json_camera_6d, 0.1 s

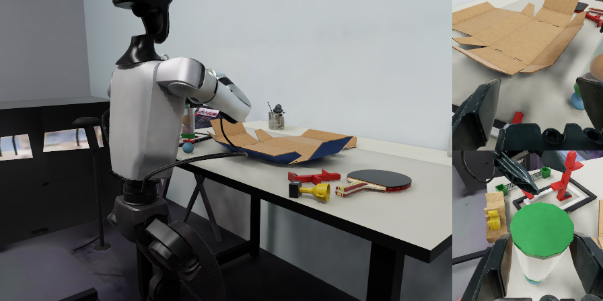R -128 -149 1300, -38 25 89, 91 -10 41, 47. L -158 -158 1419, 90 39 -21, -30 18 -94, 70. Camera 317, 0 -97 -23
{"right": {"position": [-0.128, -0.149, 1.300], "rotation": [-0.188, -0.963, 0.191, 0.907, -0.096, 0.410], "gripper": 0.047}, "left": {"position": [-0.158, -0.158, 1.419], "rotation": [0.324, -0.905, -0.274, -0.296, 0.178, -0.938], "gripper": 0.070}}

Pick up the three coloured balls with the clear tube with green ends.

{"right": {"position": [-0.130, -0.138, 1.302], "rotation": [-0.191, -0.962, 0.196, 0.904, -0.095, 0.416], "gripper": 0.003}, "left": {"position": [-0.158, -0.158, 1.419], "rotation": [0.323, -0.906, -0.275, -0.295, 0.180, -0.938], "gripper": 0.070}}
